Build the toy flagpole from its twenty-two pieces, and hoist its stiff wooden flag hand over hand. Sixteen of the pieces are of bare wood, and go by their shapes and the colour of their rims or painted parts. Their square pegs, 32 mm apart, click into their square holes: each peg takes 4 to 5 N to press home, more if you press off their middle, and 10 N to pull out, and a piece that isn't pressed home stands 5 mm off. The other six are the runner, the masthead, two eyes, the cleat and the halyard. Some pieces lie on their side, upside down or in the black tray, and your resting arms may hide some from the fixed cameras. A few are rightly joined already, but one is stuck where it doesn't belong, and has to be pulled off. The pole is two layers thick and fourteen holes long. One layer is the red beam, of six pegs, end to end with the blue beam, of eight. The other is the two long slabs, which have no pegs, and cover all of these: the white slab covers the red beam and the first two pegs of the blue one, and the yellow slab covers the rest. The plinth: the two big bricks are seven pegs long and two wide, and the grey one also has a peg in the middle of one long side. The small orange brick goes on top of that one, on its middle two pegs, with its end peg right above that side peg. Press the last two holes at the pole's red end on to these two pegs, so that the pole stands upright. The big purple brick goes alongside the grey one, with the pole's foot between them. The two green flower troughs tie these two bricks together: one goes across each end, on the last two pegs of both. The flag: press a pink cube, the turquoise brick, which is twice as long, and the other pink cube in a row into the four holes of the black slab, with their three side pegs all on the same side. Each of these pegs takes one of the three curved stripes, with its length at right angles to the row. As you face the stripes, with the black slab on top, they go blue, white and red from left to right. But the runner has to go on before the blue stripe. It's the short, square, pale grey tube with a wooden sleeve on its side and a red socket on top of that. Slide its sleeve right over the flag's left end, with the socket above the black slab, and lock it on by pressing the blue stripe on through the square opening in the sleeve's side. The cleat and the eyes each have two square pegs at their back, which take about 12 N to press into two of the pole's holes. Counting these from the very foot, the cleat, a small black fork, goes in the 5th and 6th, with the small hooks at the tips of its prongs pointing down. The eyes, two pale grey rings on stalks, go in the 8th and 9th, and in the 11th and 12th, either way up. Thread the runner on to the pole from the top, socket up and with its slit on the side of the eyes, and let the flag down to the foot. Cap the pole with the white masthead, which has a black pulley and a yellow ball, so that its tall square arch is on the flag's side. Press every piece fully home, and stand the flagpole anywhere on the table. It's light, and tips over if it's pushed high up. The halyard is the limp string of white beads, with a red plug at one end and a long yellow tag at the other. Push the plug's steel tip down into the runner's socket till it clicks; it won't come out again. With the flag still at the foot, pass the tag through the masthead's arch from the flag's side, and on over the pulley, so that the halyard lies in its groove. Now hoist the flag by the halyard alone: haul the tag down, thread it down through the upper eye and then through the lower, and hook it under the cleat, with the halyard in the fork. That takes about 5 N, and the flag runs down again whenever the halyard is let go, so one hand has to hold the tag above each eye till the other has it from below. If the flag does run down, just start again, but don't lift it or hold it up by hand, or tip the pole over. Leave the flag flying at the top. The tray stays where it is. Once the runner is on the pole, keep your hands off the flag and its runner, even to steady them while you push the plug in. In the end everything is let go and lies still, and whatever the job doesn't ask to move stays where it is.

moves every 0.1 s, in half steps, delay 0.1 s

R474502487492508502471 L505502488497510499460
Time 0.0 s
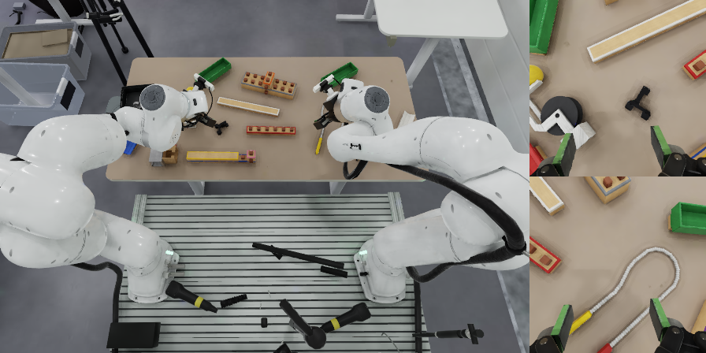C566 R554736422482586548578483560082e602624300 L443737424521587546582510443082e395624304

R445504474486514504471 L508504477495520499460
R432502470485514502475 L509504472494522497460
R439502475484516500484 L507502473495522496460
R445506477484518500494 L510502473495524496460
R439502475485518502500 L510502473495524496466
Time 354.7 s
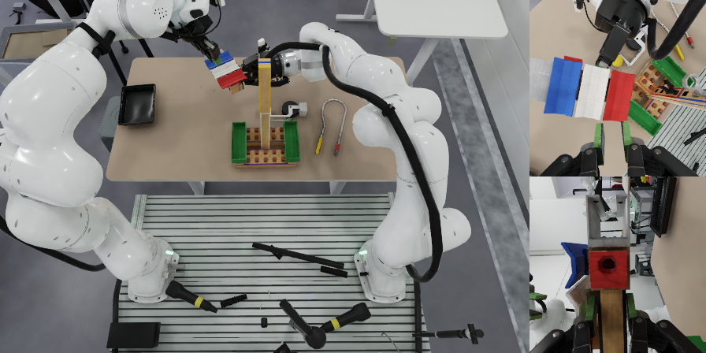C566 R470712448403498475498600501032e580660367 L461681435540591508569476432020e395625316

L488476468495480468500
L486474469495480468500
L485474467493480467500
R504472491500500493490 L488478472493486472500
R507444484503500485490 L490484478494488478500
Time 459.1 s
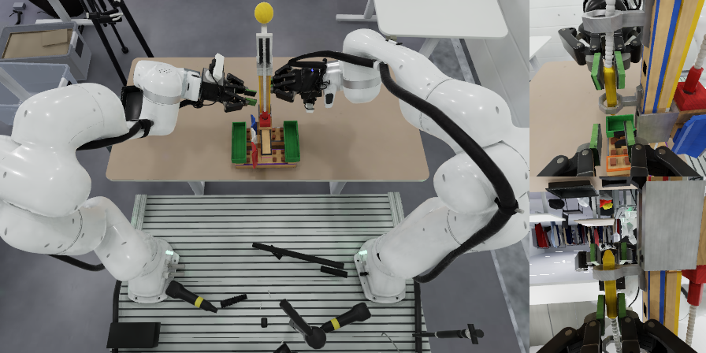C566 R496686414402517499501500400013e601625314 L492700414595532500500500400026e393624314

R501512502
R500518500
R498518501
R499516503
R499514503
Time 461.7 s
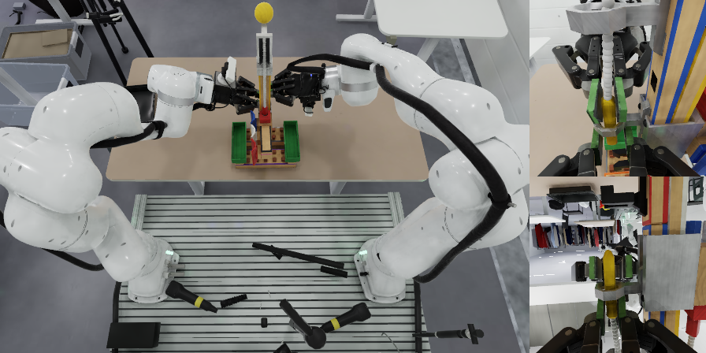C566 R496691414402517499501500400012e600625316 L500703414595531500501499400020e397625317

L500498500501500502485
L500498500501500502488
L500498500500500500488
L501500497500500500488
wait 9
R501500502498500501514
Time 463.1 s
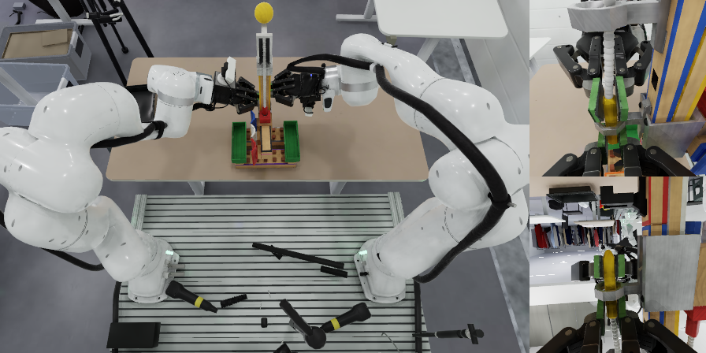C566 R496691414402517498502500400012e600625316 L500703414595531501501500400012e397625317

R501500502498500501514
R501500502500500500514
R500494500501500502505 L498502504
R499492498 L498502504
R499492498 L498502504
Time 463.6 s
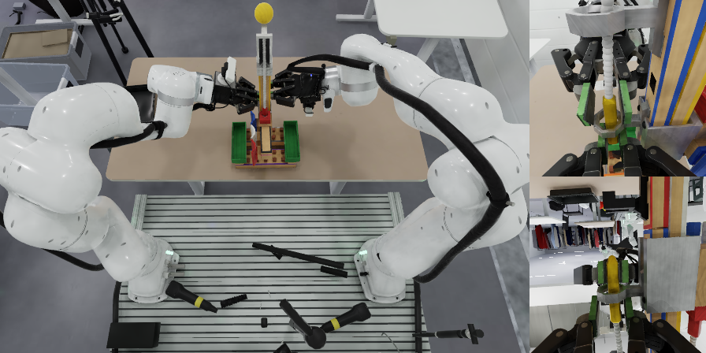C566 R496692415402517499501499400026e600625316 L500702414595531500501500400012e397625316

R499492498 L498502504
R499492498 L498502504
R499492498 L498502504
R499492498
R499494498
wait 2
R530494499
R560490500
R575486498
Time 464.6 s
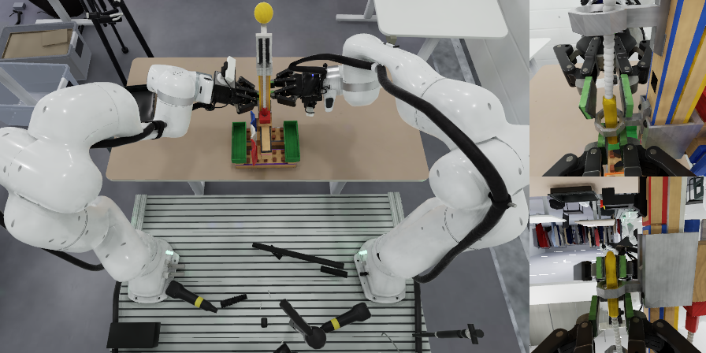C566 R499691415401517499501500400026e600625316 L500702414595531500501500400012e397625317

R558514501 L500510504510500501490
R542546505 L501518509522500501490
R538560510499500498500 L503522512523498500490
R525528507 L504524511527498498490
R504500500 L503526517532498500490
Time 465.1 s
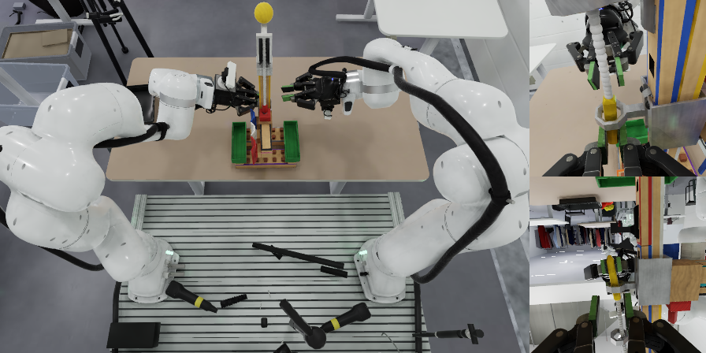C566 R514697416401517500500499400026e603625316 L500705416595531505500514401012e399625318

R495496499 L499532519531498501490
L499534522529498502490
L495538524518498499490
L492542523509498499490
L491548517493500500490
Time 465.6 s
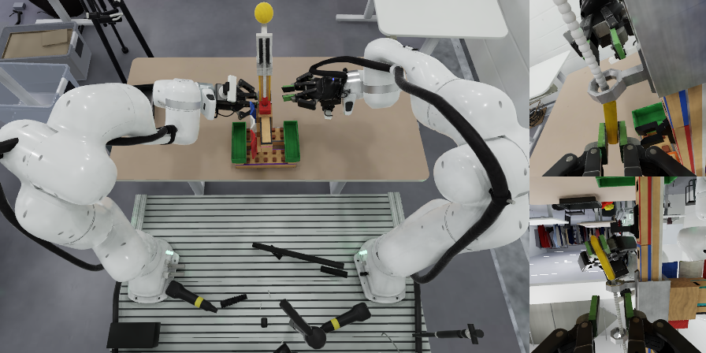C566 R513697416401517499500499400026e603625316 L499714421595529512501536407012e403626321

L492550509478500499490
L496530505486500499490
L500526500487500501490
L505526493482498501490
L505534493479500500490
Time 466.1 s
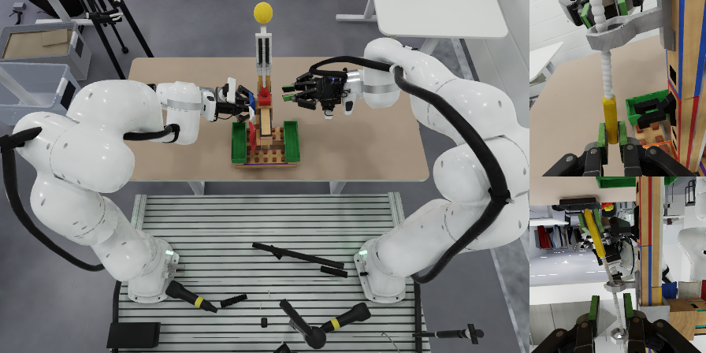C566 R514697416401517499501499400026e603625316 L498723422595530508501522403012e409628327

L502520499490500499490
L503510501493500500490
L504510495491500501490
L506516494489500502490
L505516497491500501490
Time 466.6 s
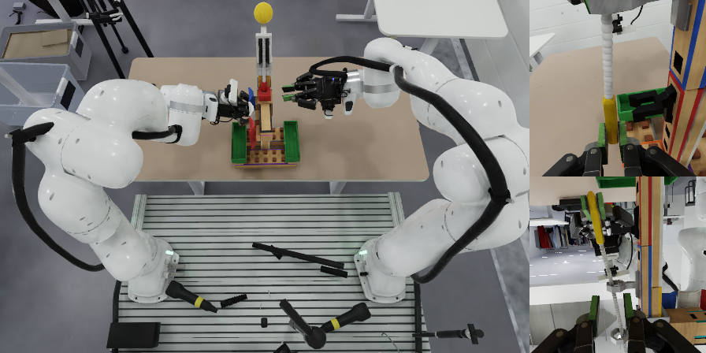C566 R514697416401517499501499400026e603625316 L499729421595531504501511401012e412630330

L505512497491500501490
L506512494491500501490
L505512497493500500490
L503508498
hold
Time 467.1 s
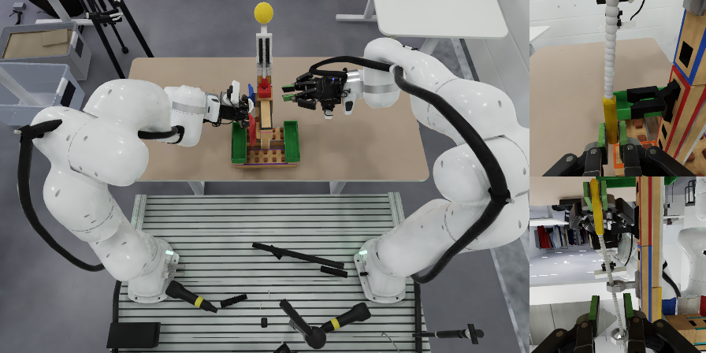C566 R514697416401517499501499400026e603625316 L500732419595531502501503400012e414631332

hold
hold
hold
L501512497498498501490
L499526491494498501490
L499528482
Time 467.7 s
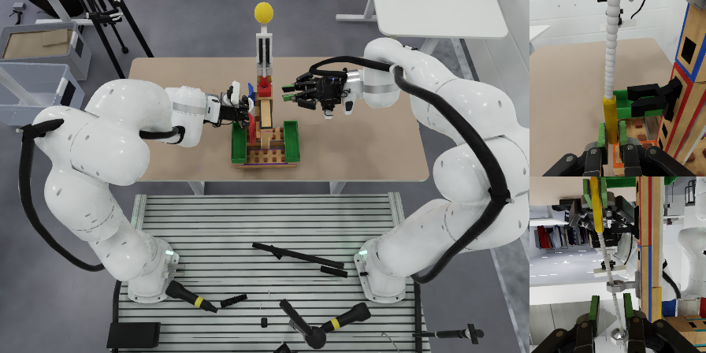C566 R514697416401517499501499400026e603625316 L500733419595531502501502400012e414631332

L500518477
L500504472
L498500469
L500498472
L502498476
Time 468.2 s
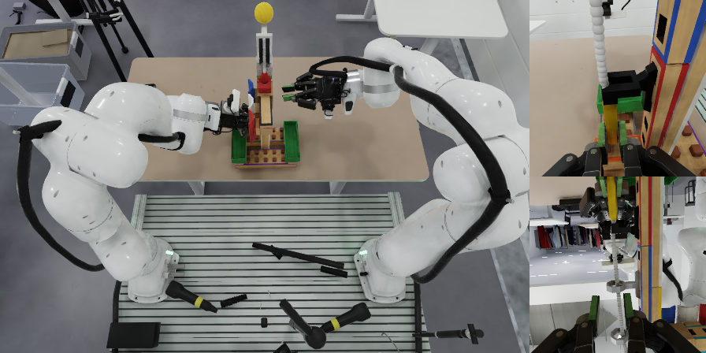C566 R514697416401517499501499400026e603625316 L500736413595532502502500400012e414630331

L504500479
L502500487
L502500492
L502500496
L501494497
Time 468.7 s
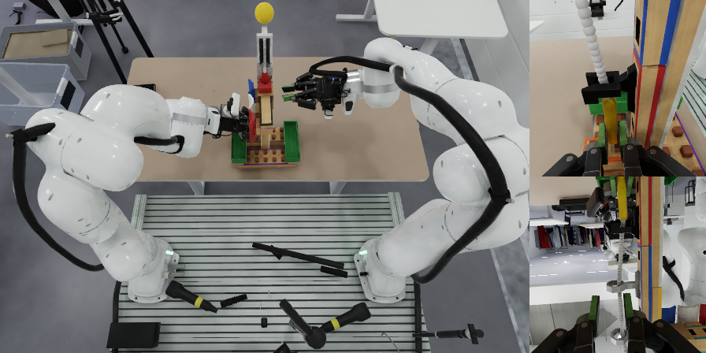C566 R514697416401517499501499400026e603625316 L500736410595532502502501400012e412630329

L501488497
L502482496
L502480496
L502488496
L502494496
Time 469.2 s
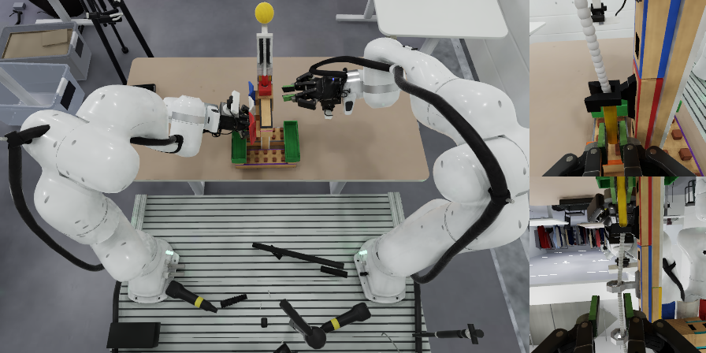C566 R514697416401517499501499400026e603625316 L500734410595532502502501400012e411629328

L502498496
L501498497
hold
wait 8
L502498499500500500514
L502498499500500500509
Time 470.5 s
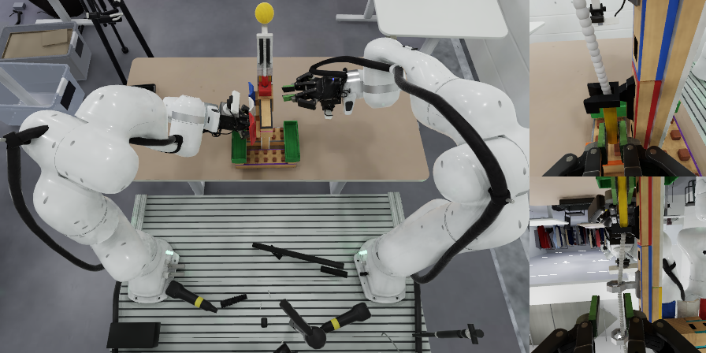C566 R514697416401517499501499400026e603625316 L500733410595532502502501400012e411629328

L502498499500500500509
hold
hold
hold
hold
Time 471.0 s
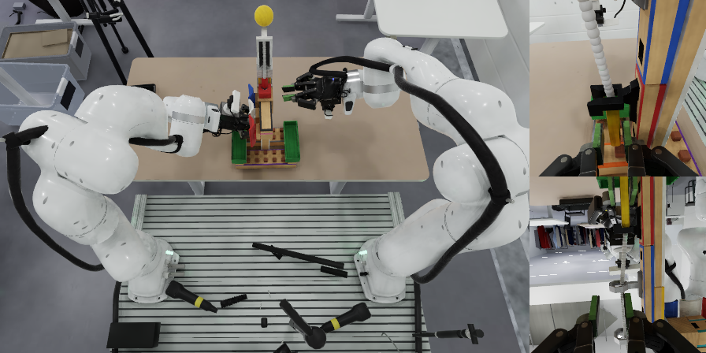C566 R514697416401517499501499400026e604625316 L501733410595532502502501400021e410628327

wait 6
R530494499 L477494500
R560488500 L456486500
R572484497 L434476499
R557486495 L433472497
R538494494 L441478502
R520496498 L451482503
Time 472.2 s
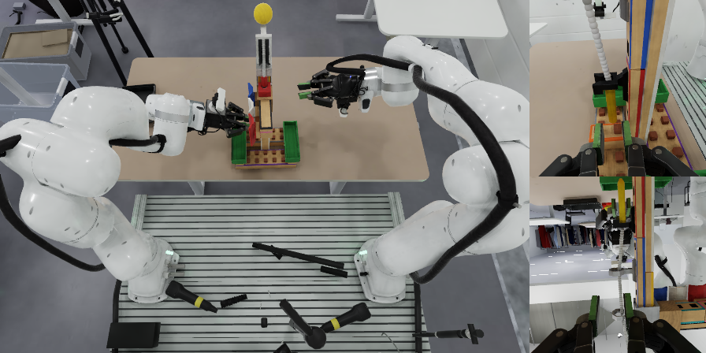C566 R527695416401517499501499400026e607625313 L488729409595532502502501400021e402626323

R508496498 L461486504
R496500498 L467488503
L474490503
L479492503
L482492506
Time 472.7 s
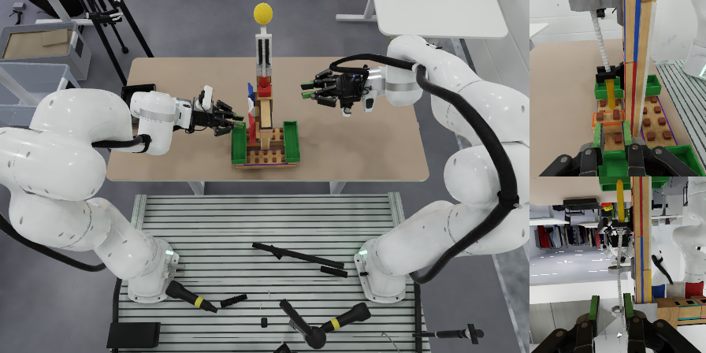C566 R528694416401517499501499400026e608625312 L479726409595532501501500400021e397625319

L482494506
L482494506
L484494505
L484492505
L489494504
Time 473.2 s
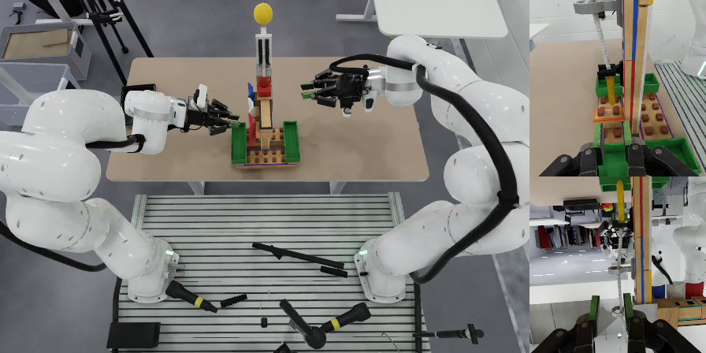C566 R528695416401517499501499400026e608625312 L476724409595532501501500400021e395625318

L494498506
L499500505
L499500505
L499500505
L499500505
L500500507
L500500507
L499500505
L499500505
L499500505
L499500505
L499500505
L500502504
hold
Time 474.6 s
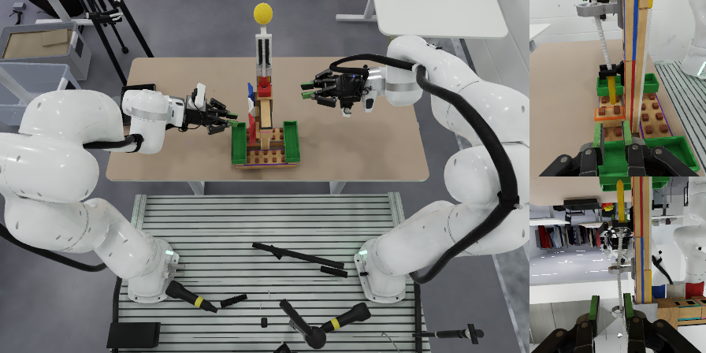C566 R528695416401517499501499400026e608625312 L475724409595532502501501400021e394625318

hold
hold
hold
hold
hold
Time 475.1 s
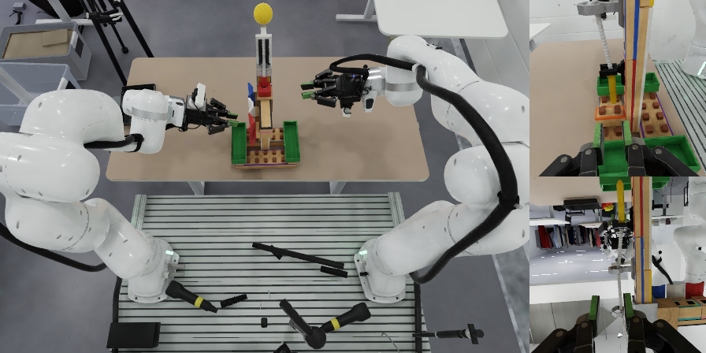C566 R528695416401517499501499400026e608625312 L475724409595532502502501400021e394625318

hold
hold
hold
hold
hold
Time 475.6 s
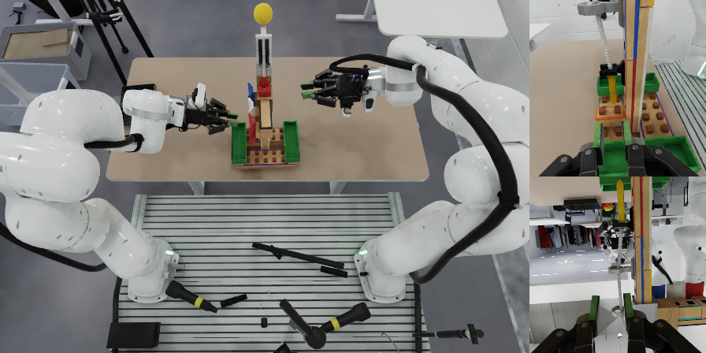C566 R528695416401517499501499400026e608625312 L475724410595532502502501400021e394625318

hold
hold
hold
hold
hold
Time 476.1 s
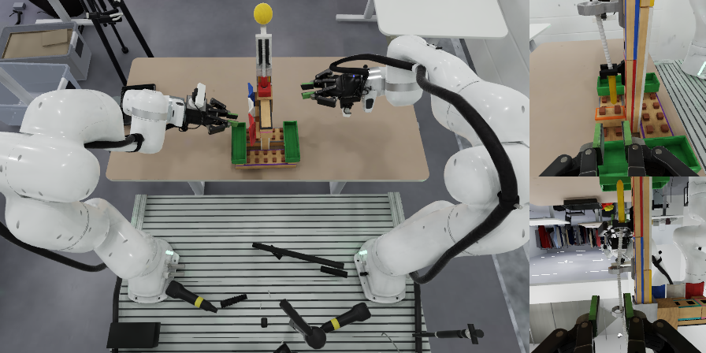C566 R528695416401517499501499400026e608625312 L475724410595532502502501400021e394625318

done
